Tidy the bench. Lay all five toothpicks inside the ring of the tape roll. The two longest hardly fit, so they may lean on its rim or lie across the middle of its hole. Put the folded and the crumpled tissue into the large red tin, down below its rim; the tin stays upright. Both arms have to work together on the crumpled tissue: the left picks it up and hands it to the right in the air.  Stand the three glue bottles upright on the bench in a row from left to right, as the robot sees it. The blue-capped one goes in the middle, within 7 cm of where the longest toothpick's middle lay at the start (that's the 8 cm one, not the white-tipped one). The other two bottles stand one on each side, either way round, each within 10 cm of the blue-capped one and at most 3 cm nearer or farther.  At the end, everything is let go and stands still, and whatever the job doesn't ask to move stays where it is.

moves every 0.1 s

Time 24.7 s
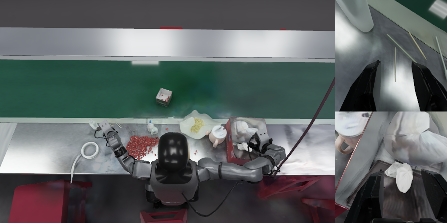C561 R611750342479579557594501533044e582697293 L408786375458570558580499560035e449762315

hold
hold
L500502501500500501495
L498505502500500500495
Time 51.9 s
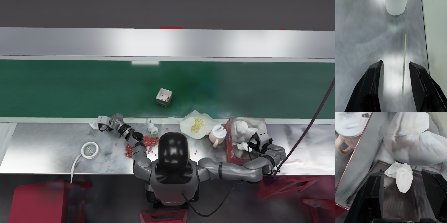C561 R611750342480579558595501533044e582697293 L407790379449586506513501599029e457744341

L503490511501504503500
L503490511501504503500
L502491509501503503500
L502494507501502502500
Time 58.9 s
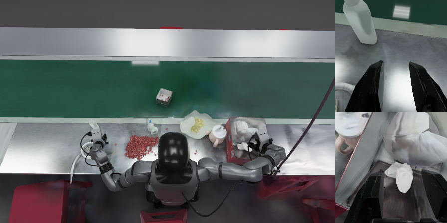C561 R611750342480579558595501533044e582697293 L407774364494559580600501507029e434752292

L560500526500542498500
L562501522500541499500
L564500518501541498500
L562498516501541499500
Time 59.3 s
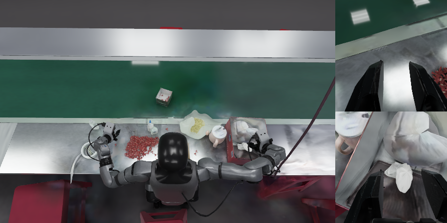C561 R611750342480579558595501533044e582697293 L429773371534559573591500458029e431748296

L559497512500541499500
L556496510500541499500
L552495507500541499500
L550494506500541499500
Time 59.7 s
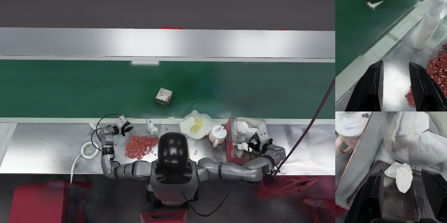C561 R611750342480579558595501533044e582697293 L449769375567557548558500419029e431745308

L545494503499539499500
L541495502499537499500
L534498500498531499500
L528498501498526499500
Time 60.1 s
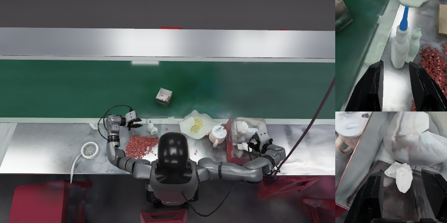C561 R611750342480579558595501533044e582697293 L463766377581556516519501402029e435743323

L519498500498518500500e508487524
L514498501499513499500
L509498500500507498500
L505497502501503497500
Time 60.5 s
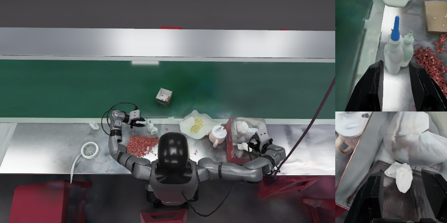C561 R611750342480579558595501533044e582697293 L467767376581558503504499400029e437740328

L504495502501501497500
L503494503501500497500
L503494503501500497500
L503493504502500497500
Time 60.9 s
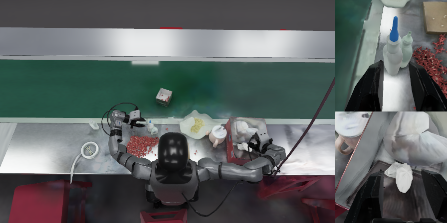C561 R611750342480579558595501533044e582697293 L467767376582557502504499400029e437740328

L502495503
L501497502
L501498501
hold
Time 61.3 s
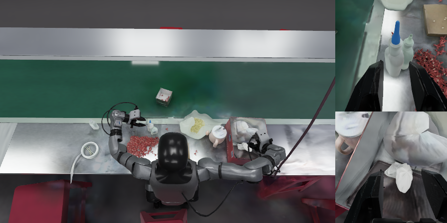C561 R611750342480579558595501533044e582697293 L467766377583556503504499400029e437740329

hold
hold
L512503502
L524506503
L527508502
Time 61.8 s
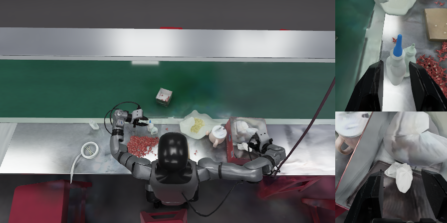C561 R611750342480579558595501533044e582697293 L473766378584555503503501400029e438741329

L522510500
L511508499e499498500
L504506499e498496500
L501503498
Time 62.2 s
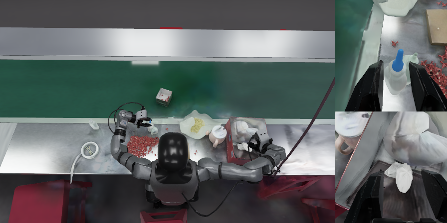C561 R611750342480579558595501533044e582697293 L477768377583556503504499400029e438741329

hold
hold
hold
hold
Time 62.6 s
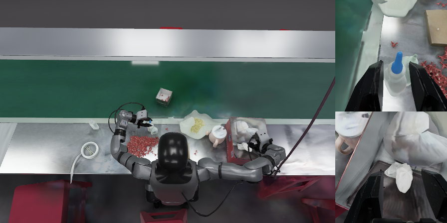C561 R611750342480579558595501533044e582697293 L477768377583556502503500400029e438741329

L499500500500500501471
L499500500500500500471
L500500500500500500484
L500500501500500500484
L492490502500499500484
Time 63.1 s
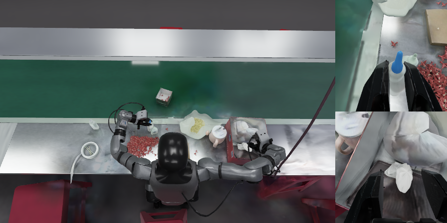C561 R611750342480579558595501533044e582697293 L477768377583556503504500400016e437740328

L485479504500497500490e492483500
L468472505500487500490e483477489
L456472504499479499490
L445481503499470498490
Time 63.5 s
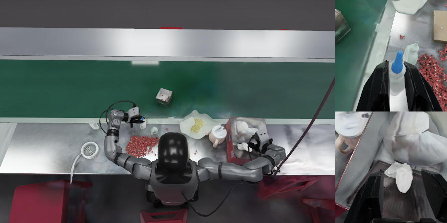C561 R611750342480579558595501533044e582697293 L464760379580558516521499402016e432734324

L439484506500465498490
L433490509501463498490
L432493511503464498490
L428498509503463498490
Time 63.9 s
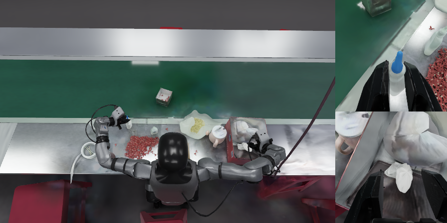C561 R611750342480579558595501533044e582697293 L442759381566558547559498420016e427729315

L425499506502461499490
L426497502502461500490
L426496499502461500490
L436500497502467500490
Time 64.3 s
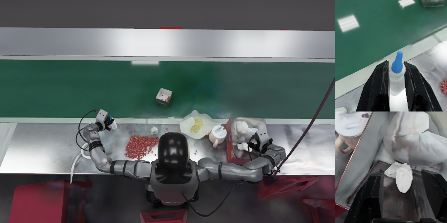C561 R611750342480579558595501533044e582697293 L418761382539557572588498453016e425728310

L445504497502471500490
L463511496501481501490
L477517496500488501490
L488517497500495501490e502514501
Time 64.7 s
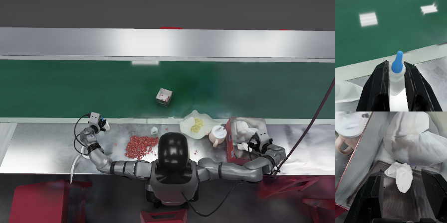C561 R611750342480579558595501533044e582697293 L407764382524556579596498473016e425730310

L492516497e502513502
L493510497
L494503497
L496502497
